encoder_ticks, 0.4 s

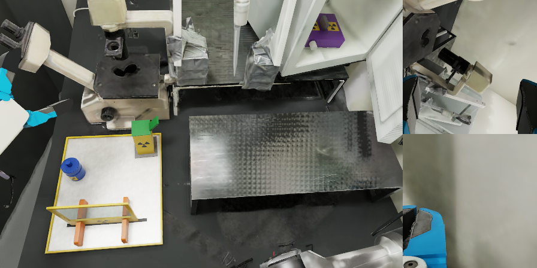R joints -79 58 -50 66 38 65, 235 -612 288, 65 -67 -36, -72 -69 -1, 0. L joints 34 70 -73 -69 51 87, 453 265 382, 92 -36 -16, 32 44 84, 125. Camera -3 10 856, 50 -12 -86, -14 -99 6
1151,2711,1480,2799,2479,2783,0,2431,2839,1220,1268,2629,3033,125

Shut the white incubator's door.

1209,2781,1437,2855,2399,2735,0,2431,2839,1220,1268,2629,3033,125
